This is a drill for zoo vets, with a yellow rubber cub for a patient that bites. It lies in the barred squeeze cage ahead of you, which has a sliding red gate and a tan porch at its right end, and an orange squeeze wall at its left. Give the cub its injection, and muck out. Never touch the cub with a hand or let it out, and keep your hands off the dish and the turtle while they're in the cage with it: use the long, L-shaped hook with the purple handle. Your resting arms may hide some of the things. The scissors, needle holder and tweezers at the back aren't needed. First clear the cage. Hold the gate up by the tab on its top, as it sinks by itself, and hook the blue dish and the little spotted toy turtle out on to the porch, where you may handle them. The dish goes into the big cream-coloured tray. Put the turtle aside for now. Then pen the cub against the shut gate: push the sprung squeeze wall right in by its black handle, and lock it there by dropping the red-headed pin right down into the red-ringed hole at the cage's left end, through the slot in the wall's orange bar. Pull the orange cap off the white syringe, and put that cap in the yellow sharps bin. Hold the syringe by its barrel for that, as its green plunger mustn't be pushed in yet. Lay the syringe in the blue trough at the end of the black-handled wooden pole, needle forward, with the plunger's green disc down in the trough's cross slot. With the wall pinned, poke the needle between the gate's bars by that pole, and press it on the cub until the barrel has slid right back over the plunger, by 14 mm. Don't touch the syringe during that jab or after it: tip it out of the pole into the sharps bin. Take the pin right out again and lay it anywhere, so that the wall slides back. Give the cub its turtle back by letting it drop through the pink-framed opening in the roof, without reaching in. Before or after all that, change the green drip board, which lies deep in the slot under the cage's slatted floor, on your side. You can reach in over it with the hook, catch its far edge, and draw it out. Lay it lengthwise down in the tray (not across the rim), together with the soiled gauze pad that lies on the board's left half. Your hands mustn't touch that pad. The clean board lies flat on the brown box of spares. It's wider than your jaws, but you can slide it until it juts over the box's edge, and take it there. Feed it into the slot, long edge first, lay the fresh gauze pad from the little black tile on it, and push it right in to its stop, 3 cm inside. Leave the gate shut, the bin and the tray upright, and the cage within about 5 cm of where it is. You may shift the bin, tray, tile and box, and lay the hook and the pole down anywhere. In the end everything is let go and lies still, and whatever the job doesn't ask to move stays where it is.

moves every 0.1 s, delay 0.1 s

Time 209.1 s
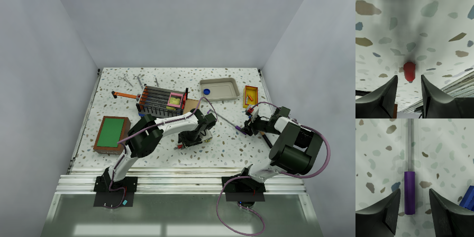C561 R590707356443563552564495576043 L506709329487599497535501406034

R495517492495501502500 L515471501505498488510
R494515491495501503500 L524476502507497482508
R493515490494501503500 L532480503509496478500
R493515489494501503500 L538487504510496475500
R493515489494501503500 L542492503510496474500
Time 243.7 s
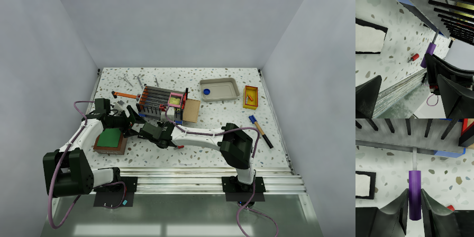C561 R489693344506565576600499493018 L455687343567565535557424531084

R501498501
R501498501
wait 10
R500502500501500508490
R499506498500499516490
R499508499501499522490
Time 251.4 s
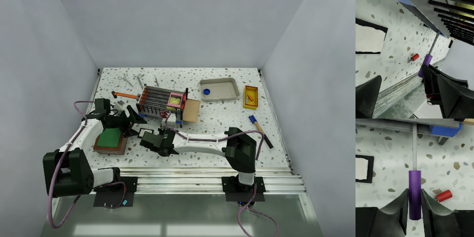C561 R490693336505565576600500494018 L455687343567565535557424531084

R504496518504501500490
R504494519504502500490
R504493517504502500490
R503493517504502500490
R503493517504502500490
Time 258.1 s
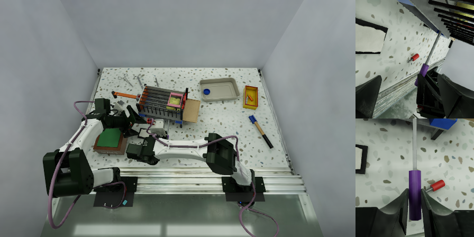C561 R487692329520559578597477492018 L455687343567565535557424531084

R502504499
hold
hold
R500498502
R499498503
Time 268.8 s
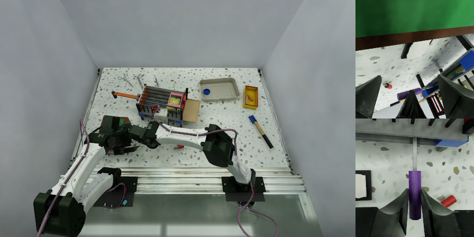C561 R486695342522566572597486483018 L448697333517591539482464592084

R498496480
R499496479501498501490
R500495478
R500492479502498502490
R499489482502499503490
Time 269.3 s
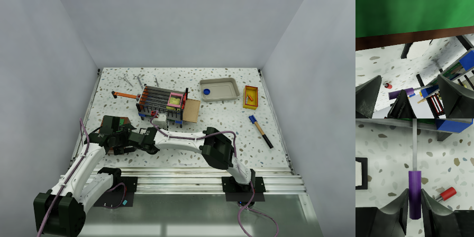C561 R486698336522566572597483486018 L448697333517591539482464592084

R499488482501499504490
R498485485501499505490
R499484487501500505490
R499482488502500506490
R498481487502500506490
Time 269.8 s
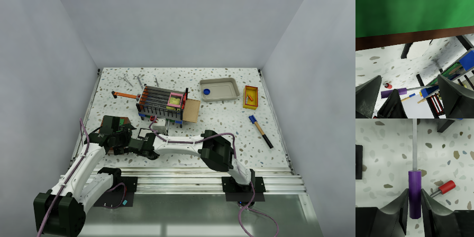C561 R486700332522566572597481488018 L448697333517591539482464592084

R498481488502500506490
R497480491502500507490
R498479494503501507490
R498478496503501507490
R497478497503501507490
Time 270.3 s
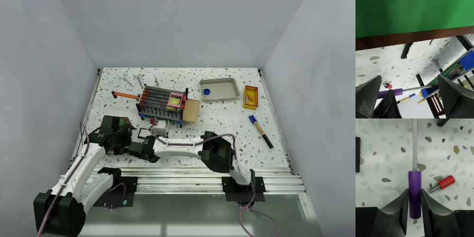C561 R487700329521566572597480489018 L448697333517591539482464592084

R497478498503501507490
R497479498503501506490
R498482501504501504490
R499487504504501502490
R500491505504500501490
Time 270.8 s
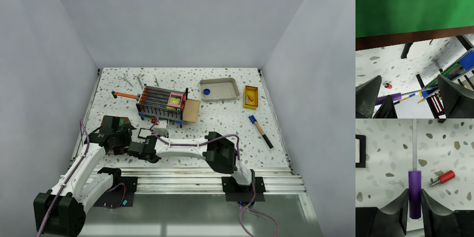C561 R486697327518568571598486489018 L448697333517591539482464592084

R500493506504500500490
R499494506504500500490
R499494506504500500490
R499495506504500500490
R499495506504500500490
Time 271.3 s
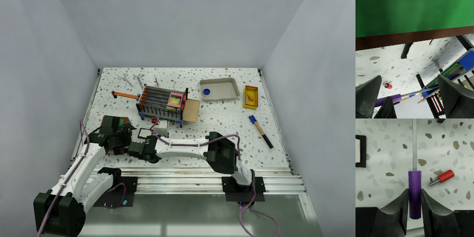C561 R486696327518568571598486488018 L448697333517591539482464592084

R499496505503500500490
R499496504
R498497503
R498498501
R498499501
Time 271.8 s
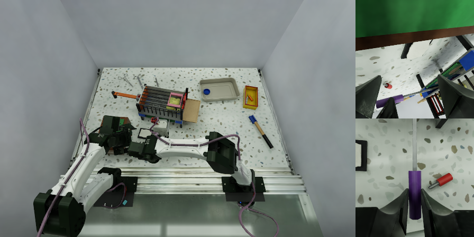C561 R486695328519566573598486488018 L448697333517591539482464592084

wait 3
R499502499
R499502499
R499502499
R502502504499502500490
R505502510499503500490
R507502513499504500490
R510503515499505500490
R511504516499505500490
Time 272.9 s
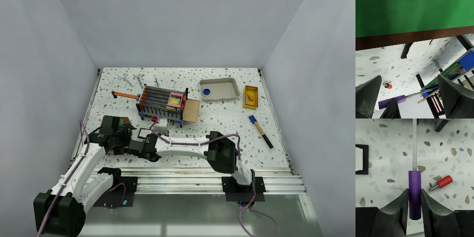C561 R486694330519565573598486486018 L448697333517591539482464592084

R510504514498505499490
R510505511498504499490
R509505509498504499490
R507505507498503499490
R505506503498502499490
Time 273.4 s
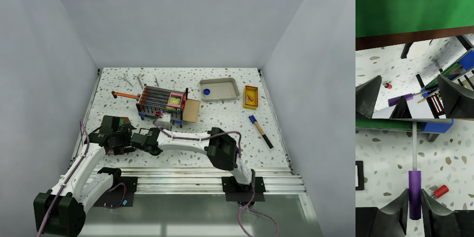C561 R489694336524564573597486480018 L448697333517591539482464592084

R503506501
R502508499497501499490
R502509499497501499490
R503511499497501498490
R503512499497501498490
R503514499497501498490
R503516499496501497490
R503516499496501497490
R504515499496501497490
R503515499496501497490
R503515499496501497490
R503515499497501497490
R503514498497501497490
R501512496497500498490
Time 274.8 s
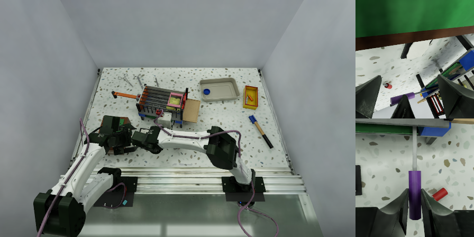C561 R491696337526564572596485479018 L448697333517591539482464592084

R500508495
R499505495
R499505495
R499505495
R499505495
R500505495
R500505496
R500505497
R501504497
R501504497
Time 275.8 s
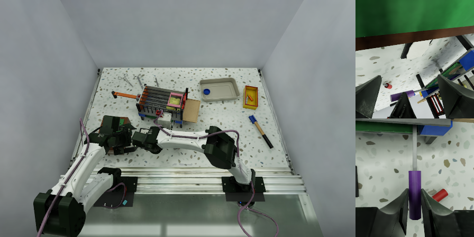C561 R491697337527564572596484479018 L448697333517591539482464592084

R501504497
R501503498
R502503498
R501503498
R501503498
R501502499
R501502499
R501502499
R499502495500498499490
R496501491500497499490
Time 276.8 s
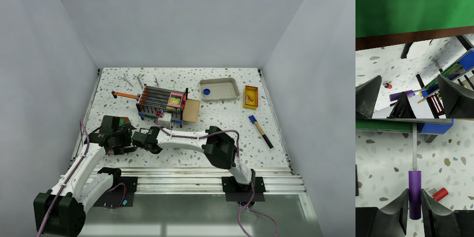C561 R491697337526565571596484479018 L448697333517591539482464592084

R495501488500496499490
R493499486500495499490
R493498485501495498490
R493497486501495498490
R495495489502495498490
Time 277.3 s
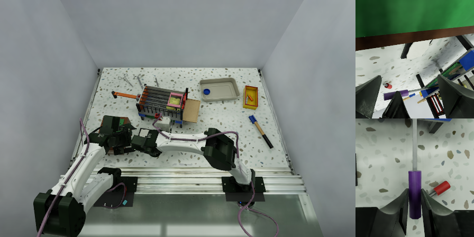C561 R489699332524567570597483483018 L448697333517591539482464592084

R496493491503496498490
R497491493503496499490
R497491494504496498490
R498490494504496498490
R498489495505496498490
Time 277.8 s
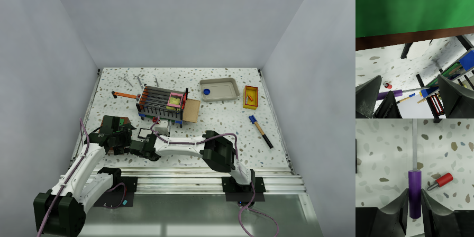C561 R488700329522569569597482486018 L448697333517591539482464592084

R499489497505497498490
R500488500505498498490
R501488503506498498490
R502488504506498498490
R502488504506498498490
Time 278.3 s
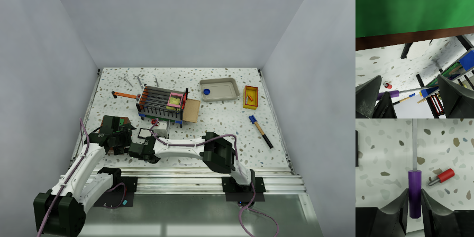C561 R487700326521569569598482488018 L448697333517591539482464592084

R502488504506498498490
R502488504506498498490
R501489505505499498490
R501489507505499499490
R500490508505500500490
R498491508505500501490
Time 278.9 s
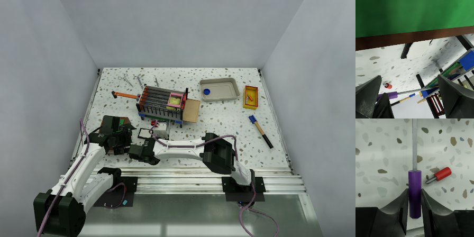C561 R488700325522568570597479489018 L448697333517591539482464592084

R498491508505500501490
R498491508505500501490
R498491508505500501490
R498491507505500501490
R498493506503500501490
R497495503
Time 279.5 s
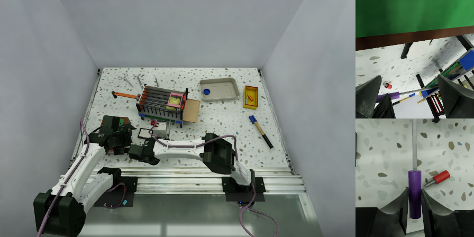C561 R488699327522565572597479489018 L448697333517591539482464592084

R497497501
R498498499
R499500498
R499501498
R499501498
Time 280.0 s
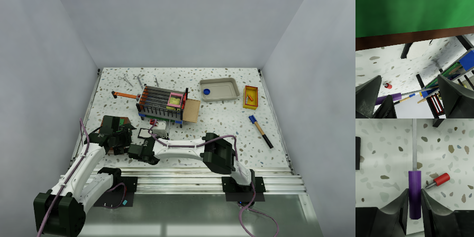C561 R487697328522564573597480489018 L448697333517591539482464592084

R499501498
R499501498
R499501498
R500499502498501502490
R502497506497503503490
R502495508496503503490
R502493511495504504490
R502492511495504505490
R502492509494504505490
R503492507493503505490
R502491506493503505490
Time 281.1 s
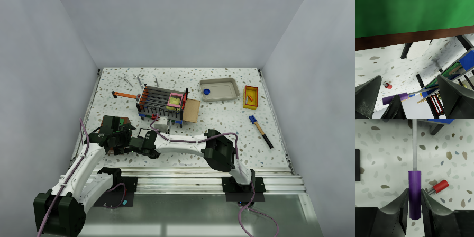C561 R488696333524566572597481485018 L448697333517591539482464592084

R503491505493503505490
R502492505493503505490
R502494502493502504490
R503494502493502504490
R503494501493502504490
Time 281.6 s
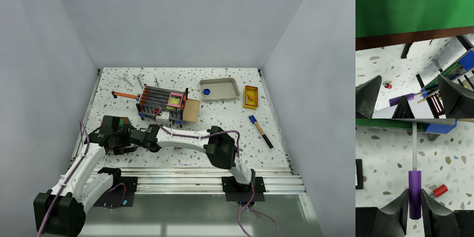C561 R489694337524568569597483482018 L448697333517591539482464592084

R502494501493502504490
R501495499494502504490
R501496497494501504490
R501499495495501503490
R501501494494500502490
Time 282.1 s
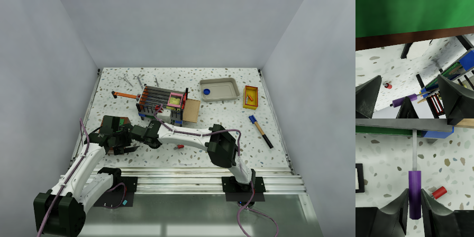C561 R490693338524570567597484481018 L448697333517591539482464592084

R500503493494500502490
R500504492493500502490
R500504493493501502490
R500504493493501502490
R500504493493501502490
R500505493494501502490
R500505493494501502490
R500505494495501502490
R500503495496500502490
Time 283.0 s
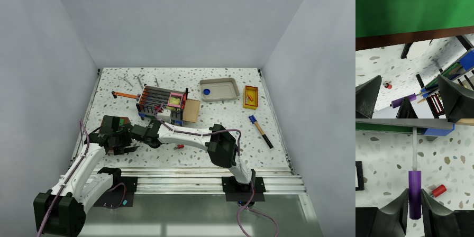C561 R490693337524572565597484482018 L448697333517591539482464592084

R500503496497500501490
R500503496497500501490
R500504497
R500504497
R501504497
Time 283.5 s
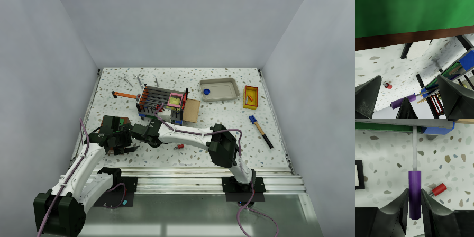C561 R490693337523573564597485481018 L448697333517591539482464592084

R501504497
R501503498
R501503498
R501502499
R501502499
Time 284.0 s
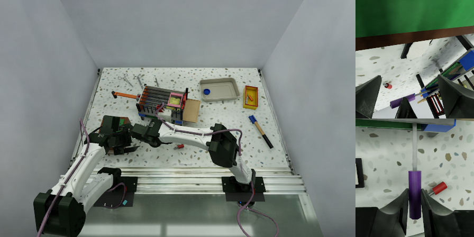C561 R490693337523574563597485482018 L448697333517591539482464592084

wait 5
R499500496500499499490
R496501492500498499490
R495501490500497499490
R495502488500496498490
R495502485500495498490
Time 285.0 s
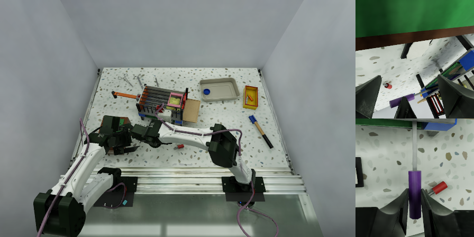C561 R489694336523574563597485482018 L448697333517591539482464592084

R495502485500495497490
R497502487500496497490
R496501489500496497490
R497501491500497498490
R497501491500497497490
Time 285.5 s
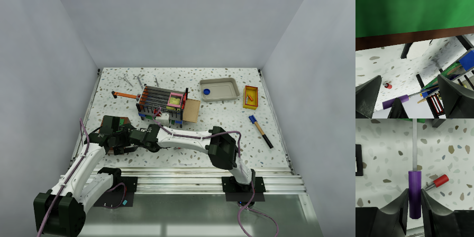C561 R488694332521575563598484486018 L448697333517591539482464592084

R497501490501497497490
R497501490501497497490
R497501492501497498490
R497501496501498498490
R498501499
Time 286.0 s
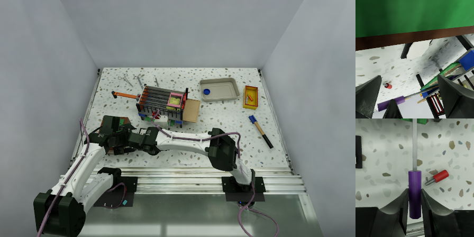C561 R487694329520575563598483489018 L448697333517591539482464592084

R498501499
hold
hold
hold
R498501501
R498501502
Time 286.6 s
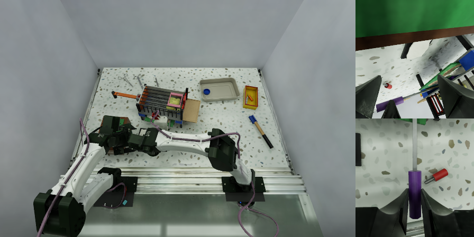C561 R487694328521575563598481490018 L448697333517591539482464592084

R498501503
R498501503
R499500502
R499500502
hold
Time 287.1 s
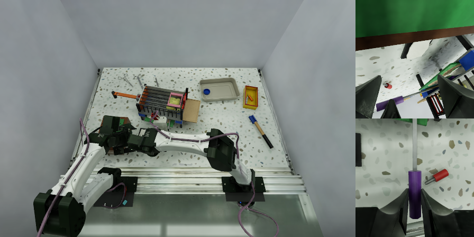C561 R487695328521574563598481490018 L448697333517591539482464592084

hold
R499500505501503503490
R498500509502506505490
R498500510502507506490
R495499510503509509490
R493498509504510511490
R491498510504511514490
R490497511504512515490
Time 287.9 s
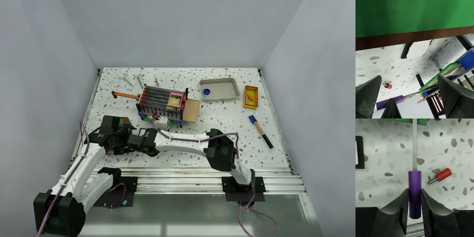C561 R486695328521574563598485485018 L448697333517591539482464592084

R492497510504510512490
R496497508503508509490
R499497507502505506490
R499497507501504505490
R500497506501503504490
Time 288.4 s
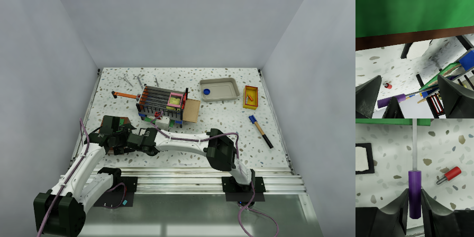C561 R484695329519575564597494478018 L448697333517591539482464592084

R501497506501503503490
R501497505501503503490
R502497503
R501497501
R502497500
